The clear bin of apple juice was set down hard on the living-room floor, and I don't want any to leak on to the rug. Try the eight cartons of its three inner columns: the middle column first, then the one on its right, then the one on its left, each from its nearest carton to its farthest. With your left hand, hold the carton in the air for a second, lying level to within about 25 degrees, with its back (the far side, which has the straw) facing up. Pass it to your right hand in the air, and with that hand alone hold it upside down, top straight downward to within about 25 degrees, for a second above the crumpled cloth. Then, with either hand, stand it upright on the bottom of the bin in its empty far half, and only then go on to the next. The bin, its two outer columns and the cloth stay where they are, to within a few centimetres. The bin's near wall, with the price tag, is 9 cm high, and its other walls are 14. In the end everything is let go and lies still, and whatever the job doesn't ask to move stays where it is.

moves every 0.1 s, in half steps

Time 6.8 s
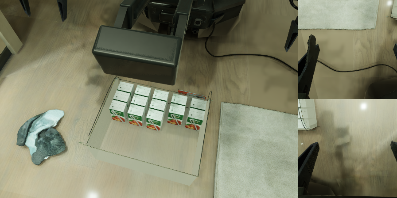C559 R431605376491595471404499526101 L596604343497596473402502521101

L495506481502500500460
L491512461504500499460
L481536426510500498471
L472556400514500497490
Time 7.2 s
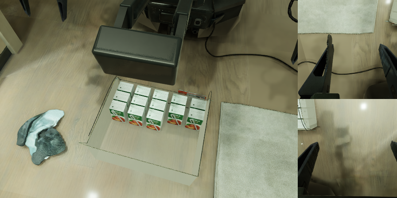C559 R431605376491595471404499526101 L594608333497597476402502520060

L471576404515498494500
L473558445510498498500
L438574453512502509500
L414594457512502507500
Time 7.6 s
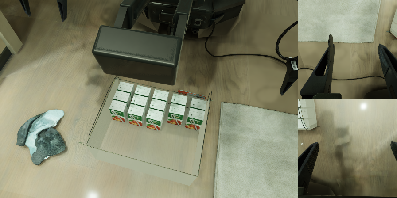C559 R431605376491595471404499526101 L587621320500598483402503519058

L407608462510502500500
L383598499510506506500
L377586517507506503500
L366560542505506503500
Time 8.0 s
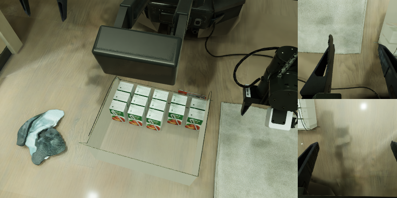C559 R431605376491595471404499526101 L567638319501599486402504520058

L362540559505506503500
L364520577503508505500
L368510587501508506500
L378504601499508504500
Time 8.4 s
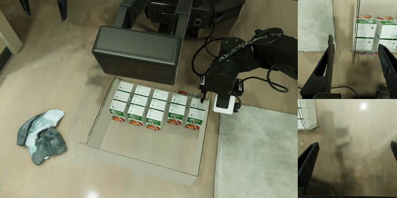C559 R431605376491595471404499526101 L543643332500599486403503523058

L384504610497508505500
L398508617497508505500
L408512616497508505500
L426530594497506503500
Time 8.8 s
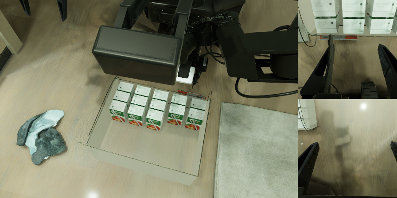C559 R431605376491595471404499526101 L524645353496599484404501527058

L436546570
L449560545
L456570531
L471558517
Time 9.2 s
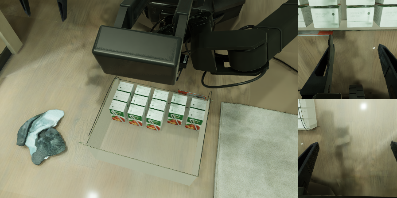C559 R431605376491595471404499526101 L514655362495599484404500527058

L480540513
L489520507
L494508501
hold
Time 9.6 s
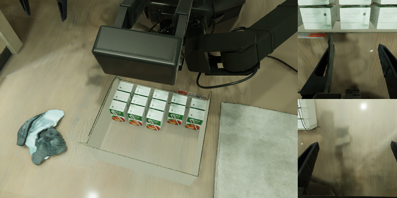C559 R431605376491595471404499526101 L512658362496598483404500526058

hold
hold
hold
hold
hold
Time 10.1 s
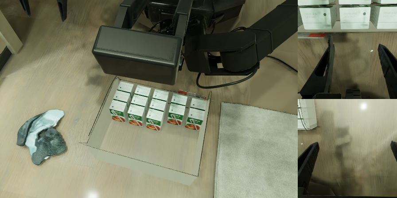C559 R431605376491595471404499526101 L512658363496598483404500527058

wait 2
L499508494
L498514490
L497526480500498500500
L494536473
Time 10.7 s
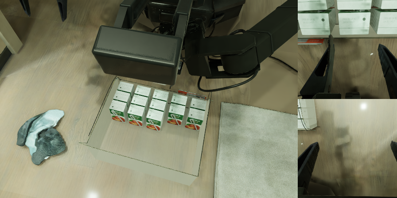C559 R431605376491595471404499526101 L511662360495599484404500527058

L496532474498496500500
L495522481
L496510493
L499504496
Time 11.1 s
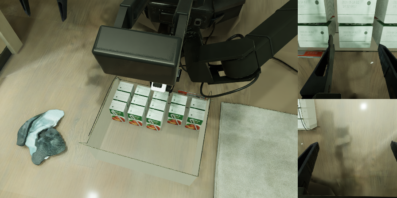C559 R431605376491595471404499526101 L511666357495598483403500525058

hold
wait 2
L500508498
L500518498
L501528498
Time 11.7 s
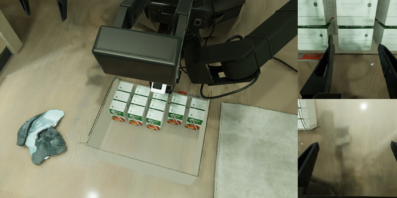C559 R431605376491595471404499526101 L511668357495598483403499525058

L501530498
L501530498
L500528498
L500526500
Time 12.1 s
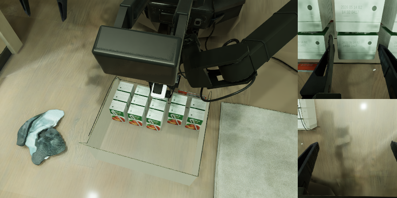C559 R431605376491595471404499526101 L511673356495598483403499525058

L500526500
L500524500
L500520498
L500510498
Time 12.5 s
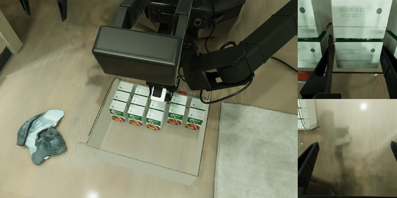C559 R431605376491595471404499526101 L511677356495598483403500525058

hold
hold
hold
L500502502502500500477
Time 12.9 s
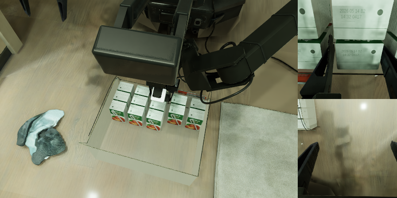C559 R431605376491595471404499526101 L511678356495598483403500526054

L500502502502500500477
R498502482504498499479 L500494500500500498485
R496502464506498499479 L500484500500500500486
R503506434508482492488 L500448500500500500486
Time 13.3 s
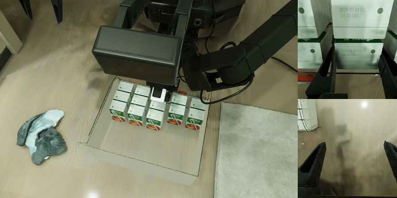C559 R431605372493596474403500524081 L512677356497599483404501526050

R510512413511468485500 L501418498
R534516410505450476500 L488382495500502508490
R552518416499436469500 L486368493501506512490
R551520428491434471500 L487392478502524524490
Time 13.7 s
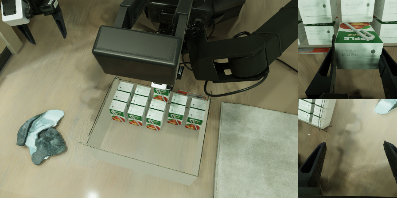C559 R438608356518596477402515485081 L511657355491598484405497532050

R557520429488434466500 L483420465501540539490
R558520433480436466500 L490446451497546548490
R546522434477440471500 L493458446494552553490
R549522439472440468500 L494466442489552556490
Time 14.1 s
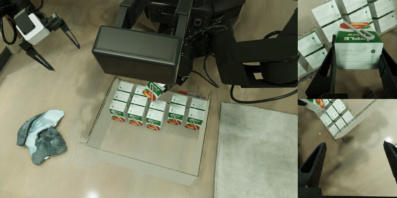C559 R450611343550584479426529439081 L506647348453588493430468564050

R549522439467442465500 L496468439484548555490
R546524444461448464500 L496466439478544556490
R545526446457452465500 L494464440475542559490
R542528451453458466500 L494466440471538560490
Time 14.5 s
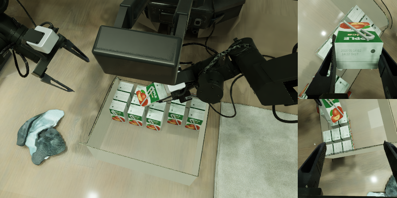C559 R460614332576562481462519409081 L505641338421561504473459587050

R542526453452462462500 L494468438469534561490
R549530464463474472500 L491468434466528564490
R557536470473484480500 L490468432462524565490
R571534479485490487500 L489470437462518565490
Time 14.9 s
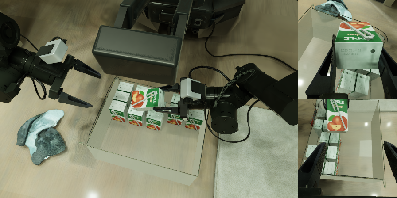C559 R470620325588543482480500402081 L503634328403521514509477597050

R578538484497496495500 L490470441464514564490
R565524489 L492478457472510548490
R546514493 L493486471483506531490
R522506497 L494488485492502516490
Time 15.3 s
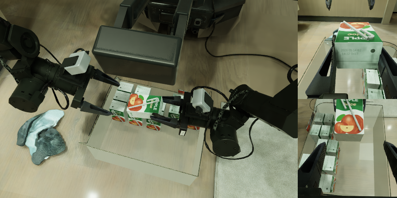C559 R480625323589542483482500402081 L502631321402496519519497598050

R510502498 L496492491496500507490
L498492499
L498492499
L498492500
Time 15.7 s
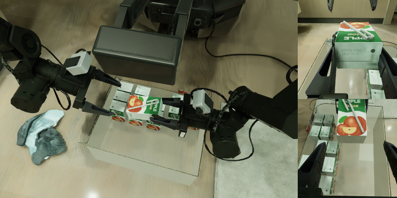C559 R480625323590541483482500402081 L502631320402495518519498598050

L498492500
L498492500
L498494499
L498494499
L498496499
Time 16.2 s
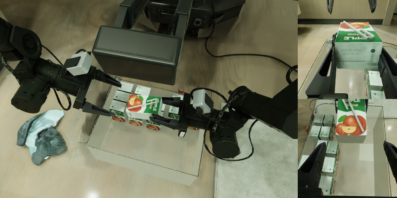C559 R481625323590541483482500402081 L502631320402494519519498598050

hold
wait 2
R504502499
R510506500
R524512498
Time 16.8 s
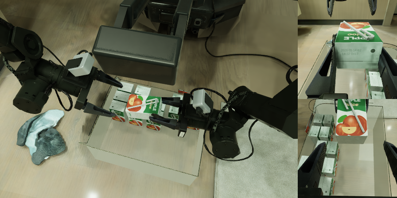C559 R481626323589541483481500402081 L502630320402494519519499598050

R534518498
R547522497
R551526498
R549522499
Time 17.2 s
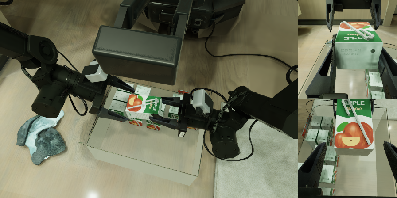C559 R490631322589542483481500402081 L502630320402494519519499598050

R545520498
R532512497
R520508499
R510504500500500500460
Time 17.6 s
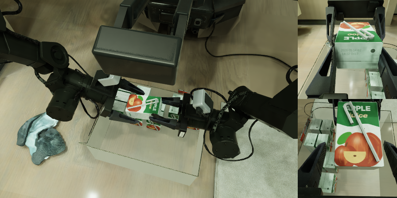C559 R496633322589541483482500402074 L502630320402494519519499598050

R504502499500500500460
R502500500500500500469
R500500500500500500485
R500500500500500500485
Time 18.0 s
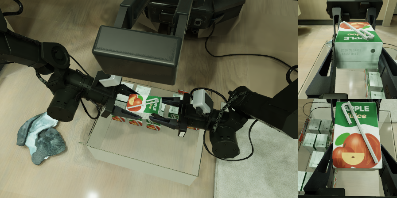C559 R496633321589541483481499402051 L502630320402494519519498598050

R500500502500500500485
L502500500500500500531
L504500499500500500531
R494498501 L504504499500500498522
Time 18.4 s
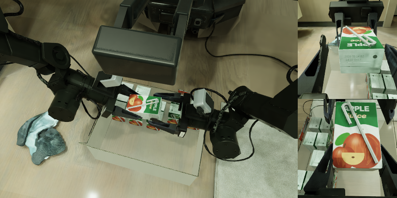C559 R496634322589542483481500402051 L502629319402493519519500598077

R484496502 L505508503
R453496503500500508490 L505508503
R427496503503500520490 L505508503
R391494499506502542490 L505510503
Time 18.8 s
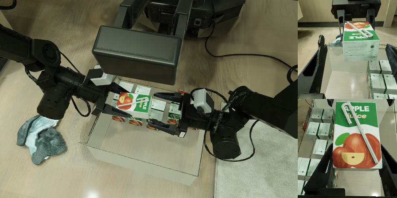C559 R486635323584552485482501402051 L502629319402493519519500598079

R370494496508502562490 L503508503
R357488495508500570490 L500506502
R353486496509500572490
R352486492509500574490
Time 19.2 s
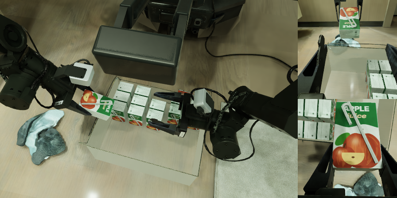C559 R459635325549587492482502402051 L502629320402493519519500598079

R352488492510500576490
R354488491510500576490
R353488494512500575490
R355490495511500573490
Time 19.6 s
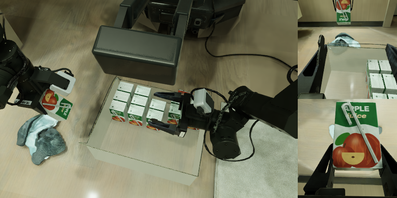C559 R430634325499600501482501402051 L502629320402493519519500598079

R355494495511500573490
R375522501511500563490
R395548506510500553490
R430556510508500535490
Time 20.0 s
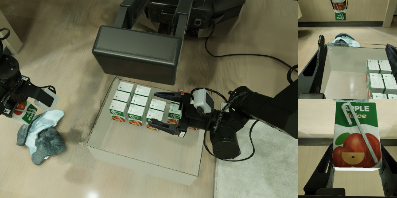C559 R408639325461592508482500402051 L502629320402493519519500598079

R455548509505500521490
R478522501501500512490
R485504499500500508490
R493494497
